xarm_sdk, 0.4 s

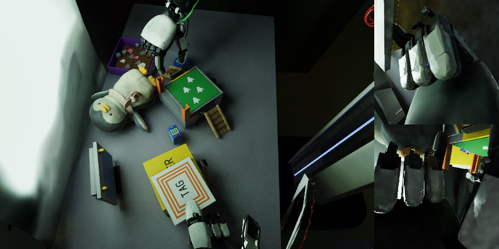R 520 -143 78, -42 55 -72, -78 -62 -2, 58, tips 40 114 71, 44 31 77, 24 75 5, 38 73 -10, 51 70 -25. L 451 297 94, 72 -70 1, 1 0 -100, 32, tips 35 -97 75, 37 -40 78, 22 -73 12, 37 -72 -1, 51 -71 -14. Camera 461 380 678, 1 -46 -89, -100 -2 0
right.set_servo_cartesian([520.4, -142.5, 78.2, -178.7, 43.9, -50.6])
right.set_gripper_position(505)
right.move_thumb(39.5, 113.7, 70.8)
right.move_index(44.1, 30.6, 77.1)
right.move_middle(24.2, 75.0, 4.9)
right.move_ring(38.0, 72.6, -9.8)
right.move_little(50.8, 69.5, -25.2)
left.set_servo_cartesian([450.6, 296.8, 94.4, -89.6, 0.3, -134.0])
left.set_gripper_position(279)
left.move_thumb(34.6, -97.5, 75.1)
left.move_index(36.8, -40.2, 77.7)
left.move_middle(22.0, -72.9, 12.2)
left.move_ring(37.0, -72.0, -0.6)
left.move_little(51.4, -70.6, -13.7)

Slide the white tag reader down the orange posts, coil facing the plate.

right.set_gripper_position(558)
right.move_thumb(39.5, 113.5, 70.8)
right.move_index(44.2, 30.8, 77.0)
right.move_little(50.8, 69.5, -25.3)
left.set_servo_cartesian([450.5, 294.4, 93.0, -89.9, 0.4, -134.4])
left.set_gripper_position(0)
left.move_thumb(35.3, -86.3, 71.6)
left.move_index(37.2, -51.4, 73.8)
